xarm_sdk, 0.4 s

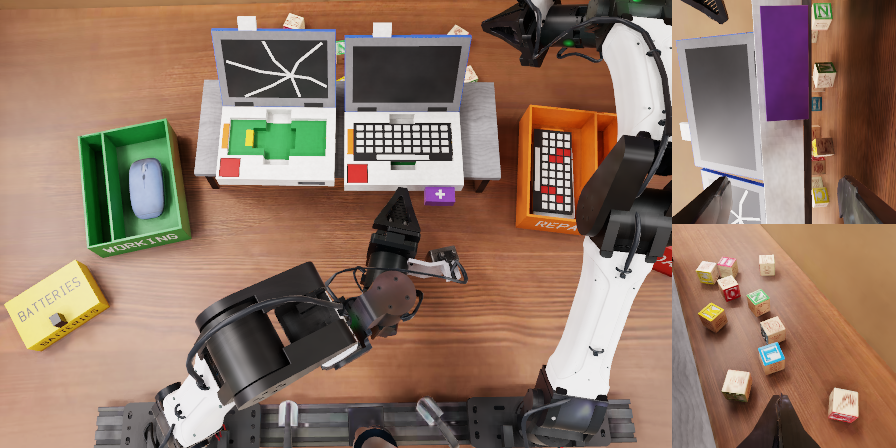R 574 -205 175, 41 77 -50, 89 -46 1, 0. L 313 -61 104, 96 -24 -11, -10 5 -99, 56. Camera 24 27 902, 31 1 -95, -2 -100 -2
right.set_servo_cartesian([574.0, -204.8, 174.7, 178.6, -60.2, 63.6])
right.set_gripper_position(0)
left.set_servo_cartesian([312.6, -60.7, 103.7, -96.2, 1.5, -104.3])
left.set_gripper_position(499)

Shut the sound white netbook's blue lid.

right.set_servo_cartesian([573.0, -199.3, 172.0, 181.9, -61.1, 61.7])
left.set_servo_cartesian([314.9, -58.2, 106.6, -95.5, 1.3, -103.5])
left.set_gripper_position(500)
